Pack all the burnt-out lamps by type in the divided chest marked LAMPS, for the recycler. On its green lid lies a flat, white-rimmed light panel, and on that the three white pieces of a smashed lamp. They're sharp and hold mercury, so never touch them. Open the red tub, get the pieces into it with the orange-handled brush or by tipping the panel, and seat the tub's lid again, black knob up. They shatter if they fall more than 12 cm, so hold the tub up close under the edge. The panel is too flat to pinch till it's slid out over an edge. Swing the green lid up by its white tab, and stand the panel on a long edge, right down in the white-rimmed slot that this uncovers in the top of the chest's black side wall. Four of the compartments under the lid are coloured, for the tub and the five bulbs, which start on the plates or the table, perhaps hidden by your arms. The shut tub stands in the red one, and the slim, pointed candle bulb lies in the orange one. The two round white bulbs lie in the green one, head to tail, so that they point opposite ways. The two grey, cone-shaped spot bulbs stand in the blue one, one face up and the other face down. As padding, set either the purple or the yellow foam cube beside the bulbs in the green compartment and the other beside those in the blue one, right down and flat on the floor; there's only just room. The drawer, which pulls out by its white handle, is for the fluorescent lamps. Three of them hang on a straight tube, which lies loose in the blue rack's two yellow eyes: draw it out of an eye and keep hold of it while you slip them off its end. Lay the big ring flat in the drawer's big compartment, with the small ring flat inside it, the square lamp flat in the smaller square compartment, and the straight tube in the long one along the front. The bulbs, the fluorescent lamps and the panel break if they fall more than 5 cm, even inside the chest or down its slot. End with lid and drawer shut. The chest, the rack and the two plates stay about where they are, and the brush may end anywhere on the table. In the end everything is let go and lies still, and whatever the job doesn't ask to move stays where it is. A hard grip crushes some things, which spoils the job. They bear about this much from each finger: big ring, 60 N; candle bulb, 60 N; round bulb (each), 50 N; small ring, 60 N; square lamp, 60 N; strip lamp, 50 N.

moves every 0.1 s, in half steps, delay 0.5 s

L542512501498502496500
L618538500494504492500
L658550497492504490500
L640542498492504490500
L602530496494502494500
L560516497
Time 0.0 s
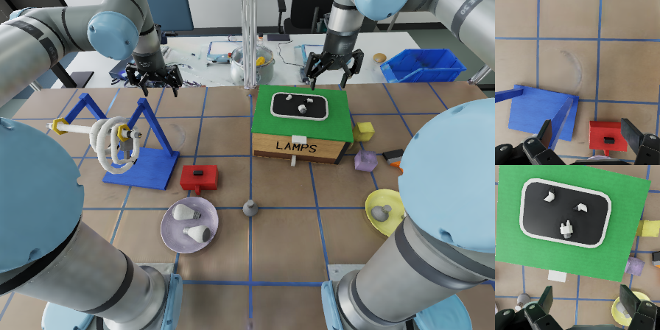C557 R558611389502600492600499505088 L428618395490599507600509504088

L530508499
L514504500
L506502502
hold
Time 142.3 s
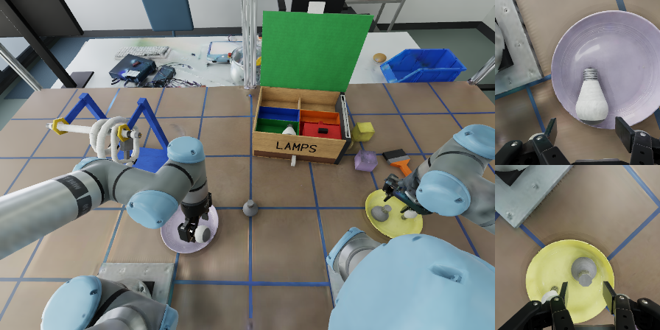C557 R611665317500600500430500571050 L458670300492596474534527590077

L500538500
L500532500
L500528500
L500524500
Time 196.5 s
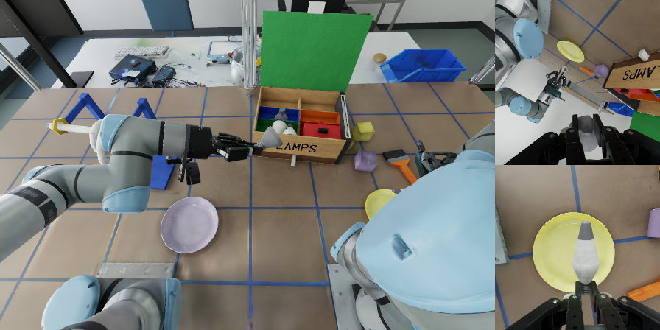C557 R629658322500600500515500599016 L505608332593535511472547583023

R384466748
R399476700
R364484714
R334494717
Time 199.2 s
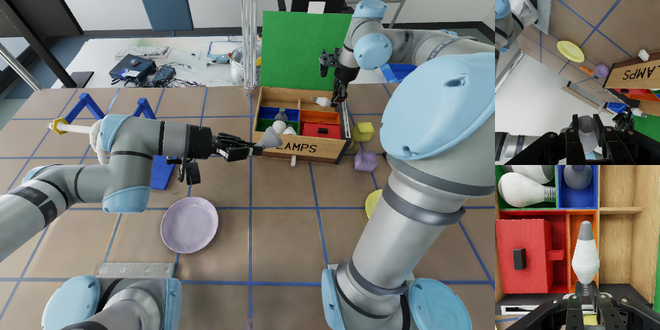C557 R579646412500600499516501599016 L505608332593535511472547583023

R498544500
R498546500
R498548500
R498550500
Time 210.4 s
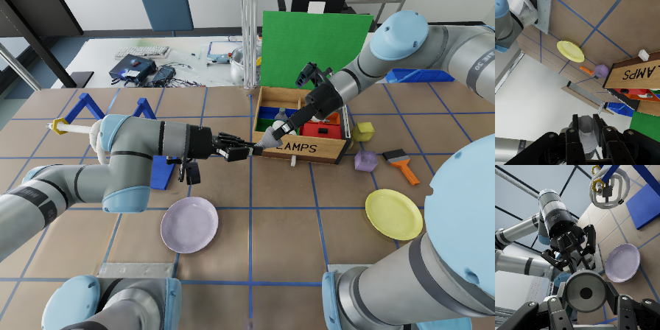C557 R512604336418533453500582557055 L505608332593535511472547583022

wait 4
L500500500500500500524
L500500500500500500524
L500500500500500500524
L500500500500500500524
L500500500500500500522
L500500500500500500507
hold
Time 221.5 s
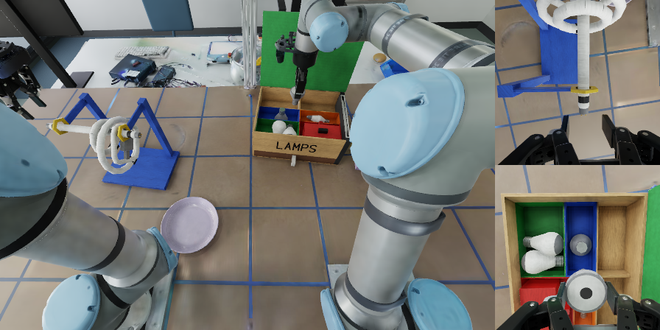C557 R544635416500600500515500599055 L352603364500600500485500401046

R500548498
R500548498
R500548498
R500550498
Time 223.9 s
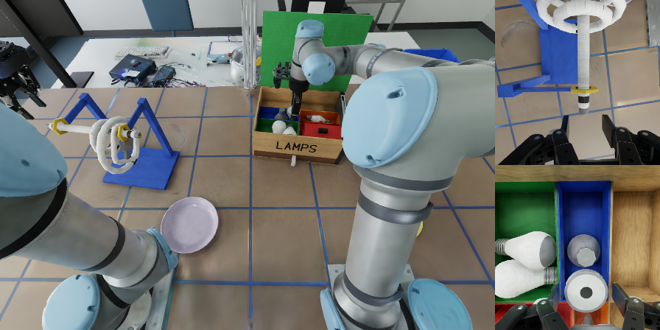C557 R544658415500600500516500599072 L352603364500600500485500401046

hold
R500460500
R500422500
R506376496500512500504
R512342494500524500500
R518322490500536500508
R516358490500532500508
R518352488500536500505
R514394490500526500500
R510424494500518500500
R506454496500510500500
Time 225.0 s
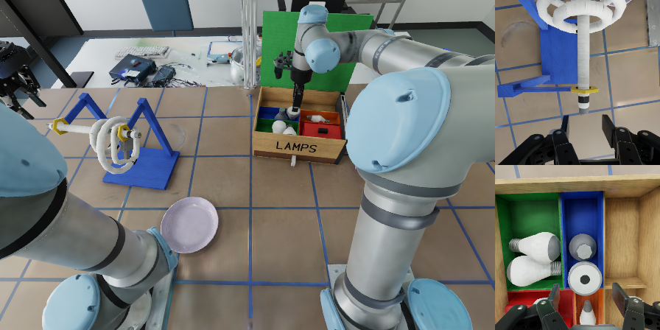C557 R544649415500600500518500598072 L352603364500600500485500401046

R504476498
R502486500
R502492500
R502496500
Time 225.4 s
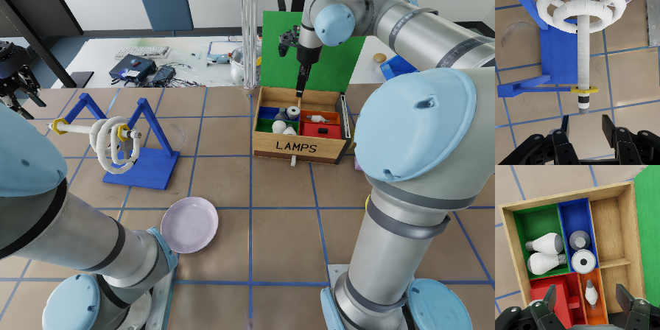C557 R546629414500600500533500595080 L352603364500600500485500401046

hold
hold
hold
R512506500500506500500
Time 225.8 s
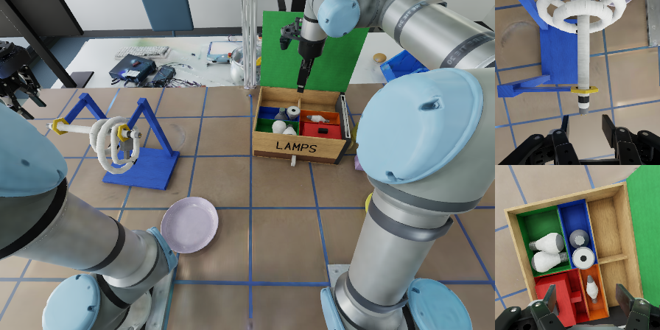C557 R546625413500600499535500594080 L352603364500600500485500401046

R544516493500522500500
R592532480500544500500
R645552461500570500500
R695570437500596500500
R730588408500618500500
R685572419500596500500
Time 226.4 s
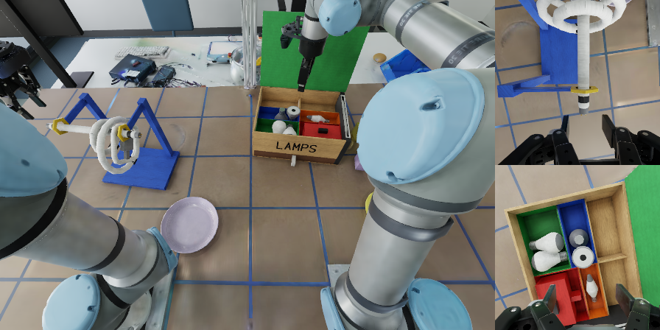C557 R547625413500600500536500593080 L352603364500600500485500401046

R692582395500606500500
R692588373500612500500
R695600349500624500500
R652580373500600500500
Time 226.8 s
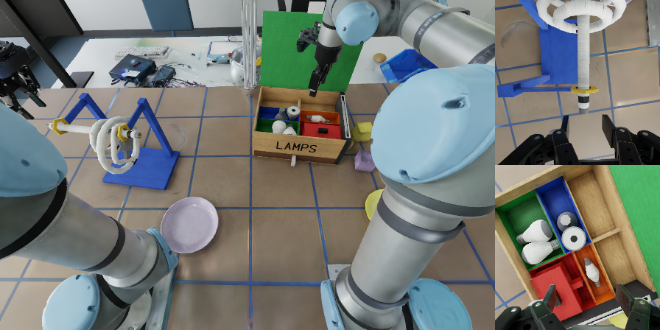C557 R562630410500600500559500581080 L352603364500600500485500401046

R638582366500600500500
R618576368500592500500
R602572372500586500500
R578558395500570500500
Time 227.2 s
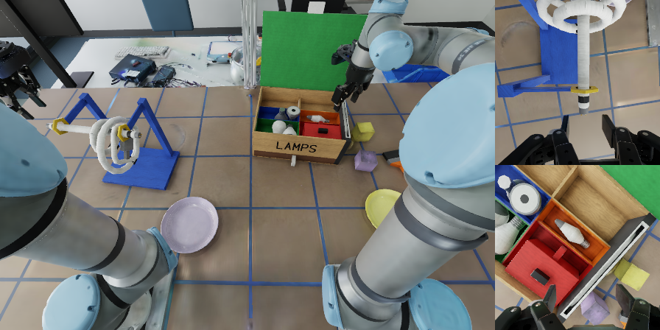C557 R587640398500600500589500546080 L352603364500600500485500401046

R551542425500548500500
R527526456500528500500
R514514476500514500500
R506508488500506500500
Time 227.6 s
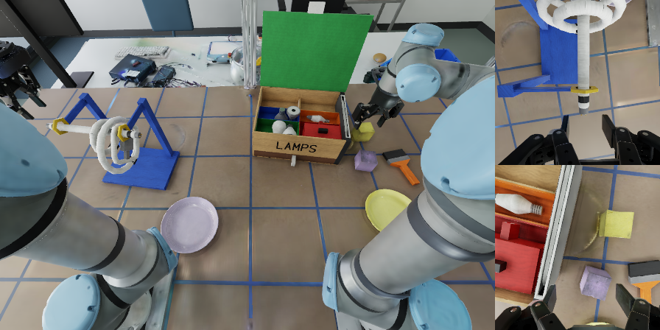C557 R605649382500600500600500505080 L352603364500600500485500401046

R502504494
R500504496
hold
hold
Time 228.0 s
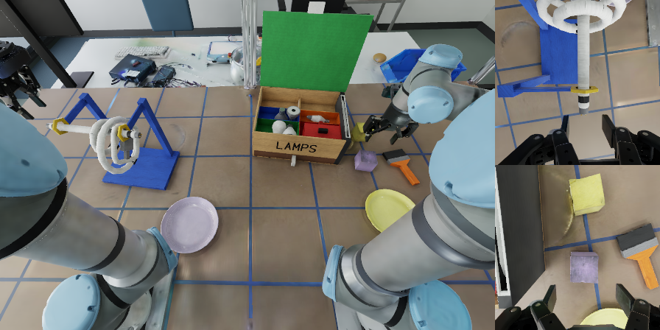C557 R612655372500600500598500482080 L352603364500600500485500401046

hold
hold
hold
R500510502
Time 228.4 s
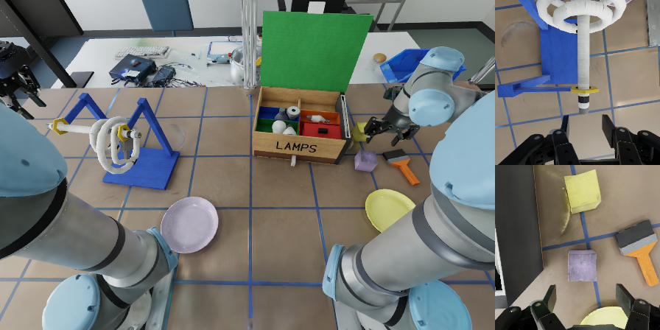C557 R613655370500600500598500480080 L352603364500600500485500401046

R500522502
R500534502
R500544502
R500548502
R500550502498502500500
R500550502
R500550502
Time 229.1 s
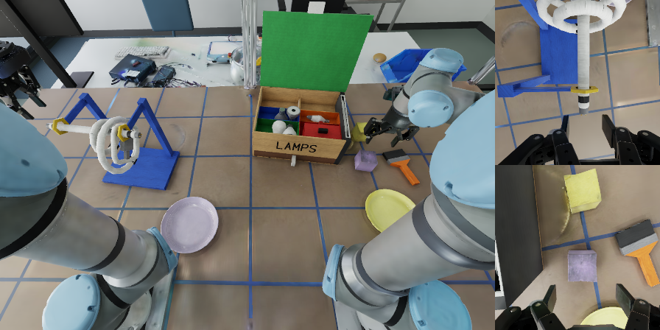C557 R613656370500600500598500480080 L352603364500600500485500401046

R500552502
R500550502
R500550500
R500550500
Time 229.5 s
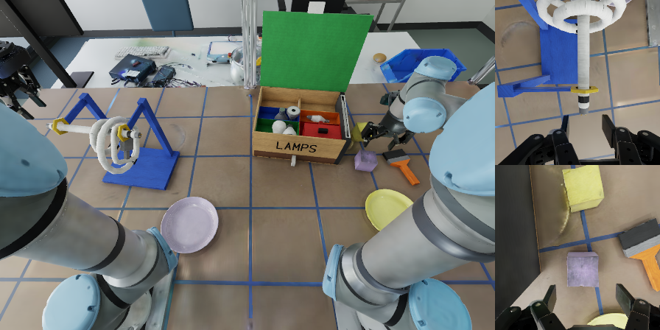C557 R613662371500600500598500480080 L352603364500600500485500401046

R500550500
R500552500
R500550500
R500544500
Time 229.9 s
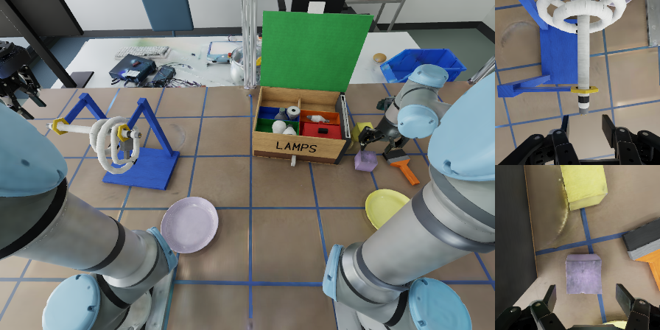C557 R613668371500600500598500479080 L352603364500600500485500401046

R500538498
R500530498
R500524498
R500516500
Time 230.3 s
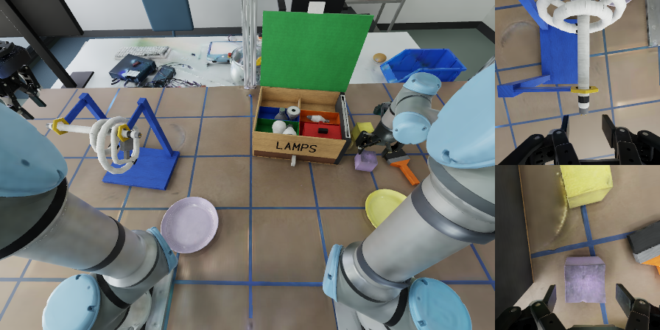C557 R613673371500600500598500479080 L352603364500600500485500401046

R500512500
R500506500500500500460
R500504500500500500460
R500504500500500500460
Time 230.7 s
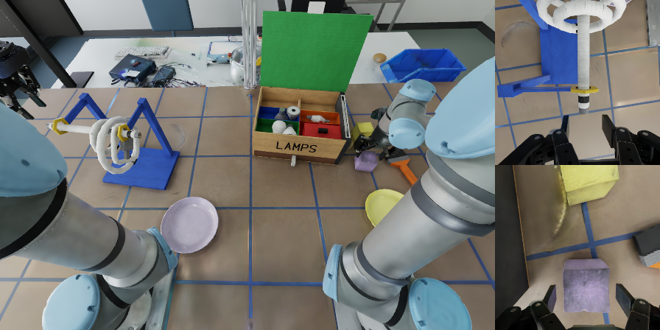C557 R613678371500600500598500479080 L352603364500600500485500401046

hold
R500502498500500500460
R500502498500500500460
R500500498500500500460
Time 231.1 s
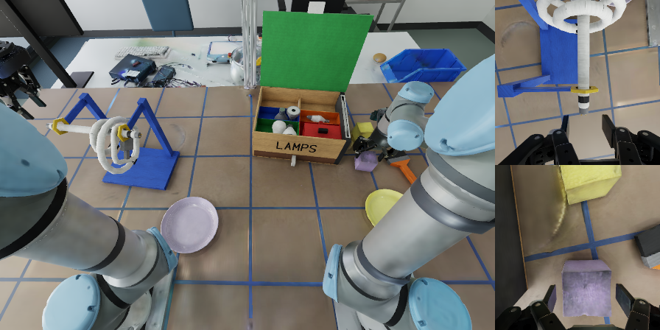C557 R613679371500600500598500479080 L352603364500600500485500401046

R500500500500500500460
R500500500500500500460
hold
hold
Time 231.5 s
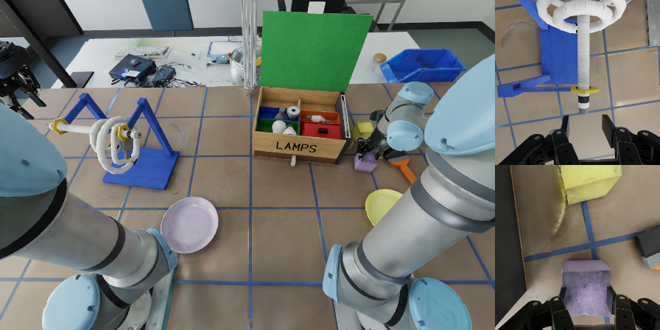C557 R613680371500600500598500479050 L352603364500600500485500401046

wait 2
R500458500
R500418502
R494380504500492500490
R490354506500484500490
R484342508500478500490
R480336510500472500490
R478332510500470500490
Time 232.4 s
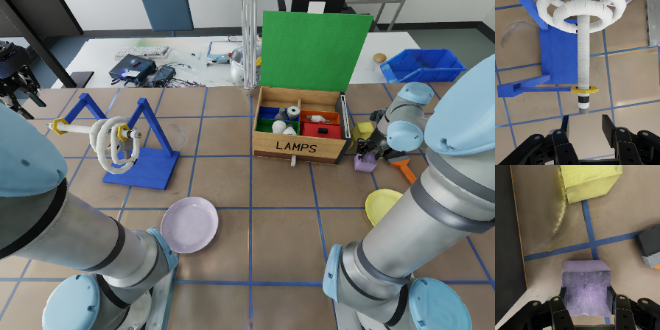C557 R613679371500600500598500479050 L352603364500600500485500401046

R478332510500468500490
R482370508502474500490
R488410504502482500490
R492448502502490500490
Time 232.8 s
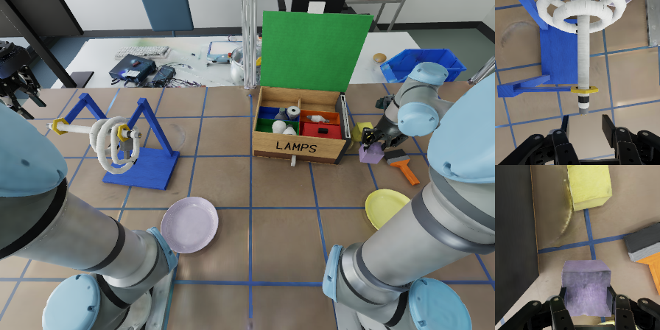C557 R612663371500600499599500484050 L352603364500600500485500401046

R496472502
R498486502
R498492502
R498496500
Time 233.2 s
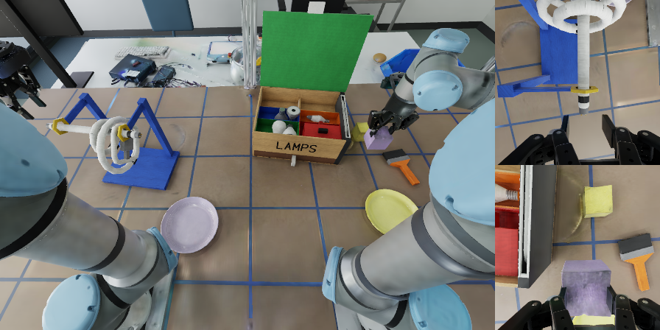C557 R610645373500600499600500496050 L352603364500600500485500401046

hold
hold
hold
hold
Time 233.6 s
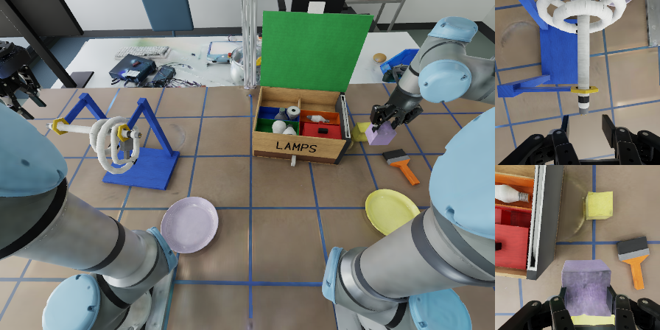C557 R609640373500600500600500499050 L352603364500600500485500401046

R492500512498494500490
R469492543498476500490
R428484589498450500490
R374474638500420500490
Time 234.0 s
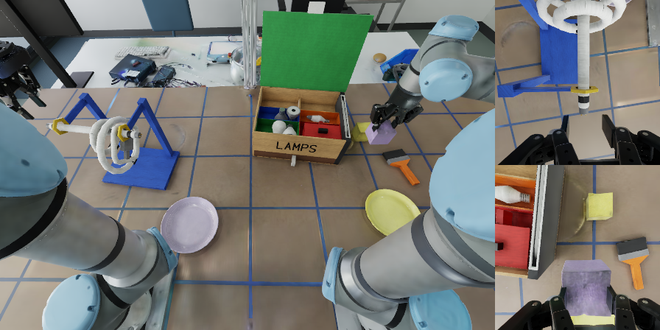C557 R609640373500600500600500499050 L352603364500600500485500401046

R311472681500390500490
R335478651500406500490
R285482664500390500490
R334490617500420500490
R280494626500402500490
R228502625500388500490
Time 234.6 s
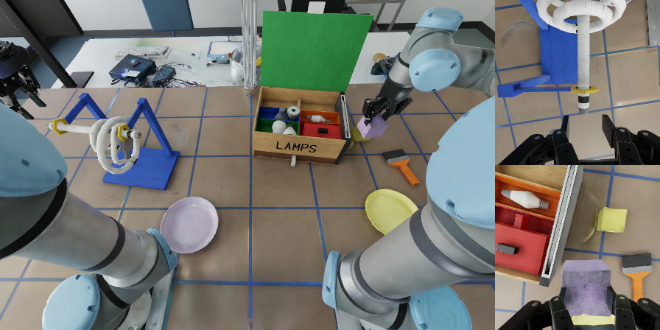C557 R601638382500600500599500517050 L352603364500600500485500401046

R272504598500406500490
R235510589500398498490
R303510557500426498490
R283516548500422498490
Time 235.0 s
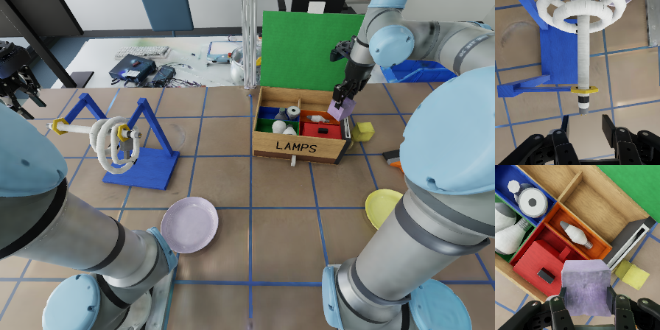C557 R579635401500600500583500556050 L352603364500600500485500401046

R289518534498426500490
R316518523498436500490
R366514514498452500490
R416510507500470500490
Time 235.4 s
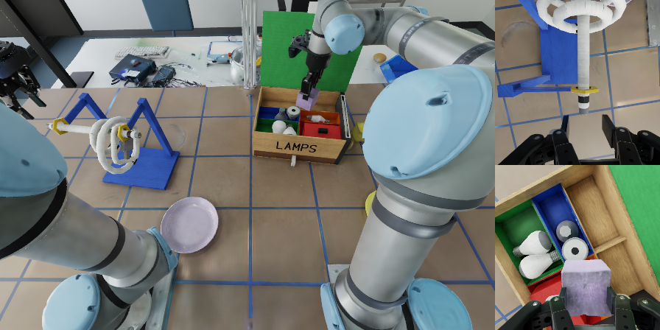C557 R550635414500600500553500585050 L352603364500600500485500401046

R456508503500484500490
R478506502500492500490
R490504502
R496504502
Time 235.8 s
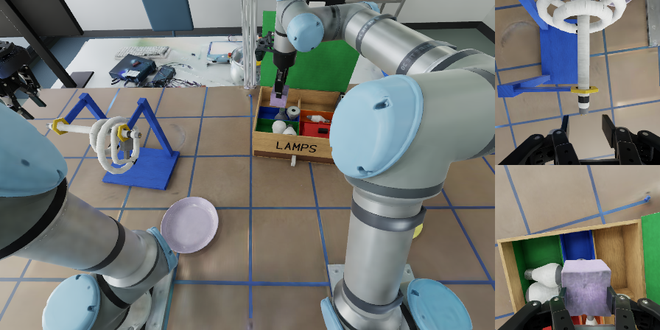C557 R526636419500600500526500597050 L352603364500600500485500401046

hold
hold
hold
hold
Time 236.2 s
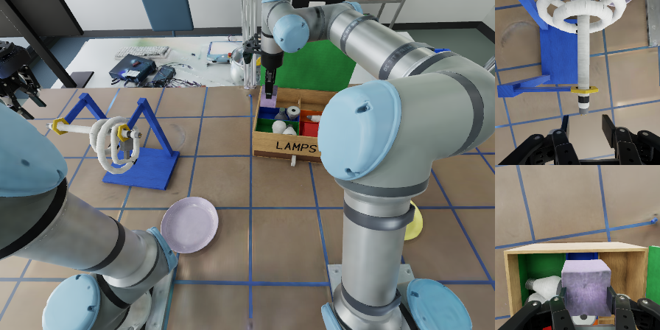C557 R518637419500600500516500599050 L352603364500600500485500401046

hold
hold
R502510500
R500522500
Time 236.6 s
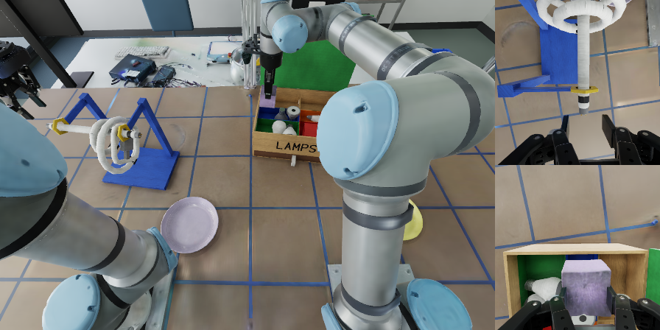C557 R517638420500600500515500599050 L352603364500600500485500401046

R500534498
R500544498
R500544498
R500546498
R500546500
R500548500
R500550500
R500544500
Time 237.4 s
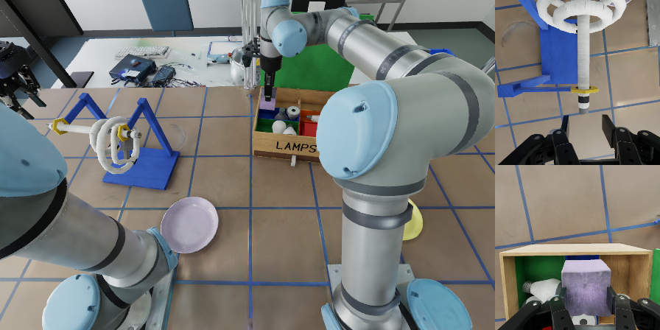C557 R517641419500600500516500599050 L352603364500600500485500401046

R500546500
R500546500
R500548500
R500550500
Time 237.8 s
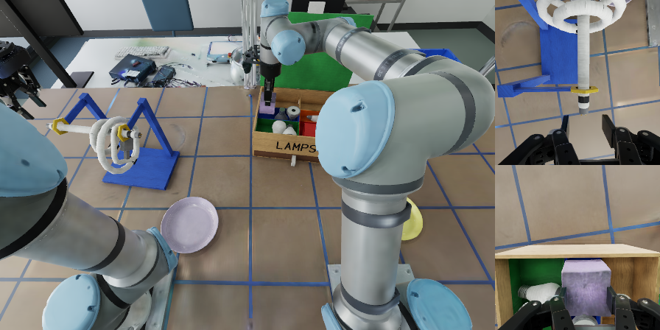C557 R517646419500600500516500599050 L352603364500600500485500401046

R500544500
R500540500
R500534500
R500528500
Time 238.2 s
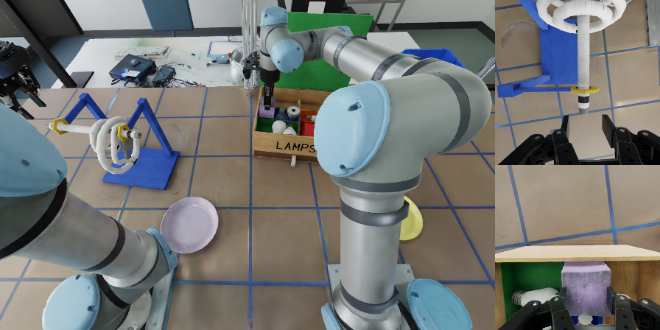C557 R517651419500600500516500599050 L352603364500600500485500401046

R500522500
R500516500
R500510500
R500506500500500500524
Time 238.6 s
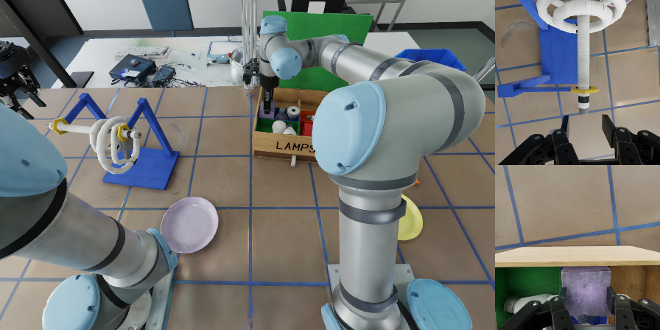C557 R517657419500600500516500599050 L352603364500600500485500401046

R500504500500500500524
R500502500500500500524
R500502500500500500524
R500500500500500500519
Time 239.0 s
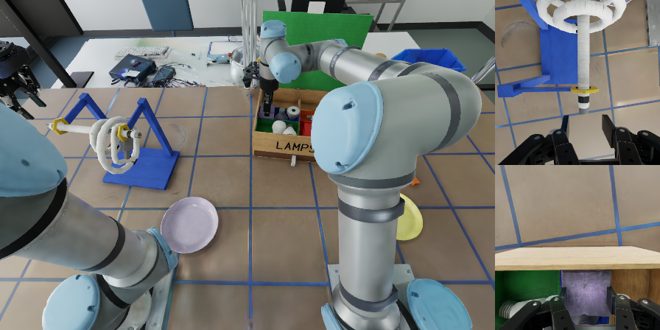C557 R517660419500600500516500599050 L352603364500600500485500401046

R500500500500500500505
hold
hold
hold
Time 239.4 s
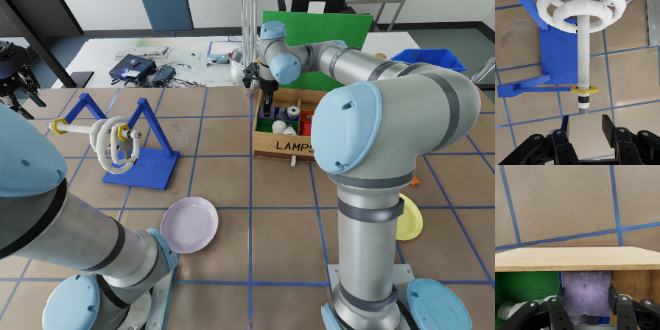C557 R517660419500600500516500599062 L352603364500600500485500401046

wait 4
R500458500
R500416500
R510380484500494500500
R517352468502488500500
R527342452500482500500
R533338439500476500500
R535336433500474500506
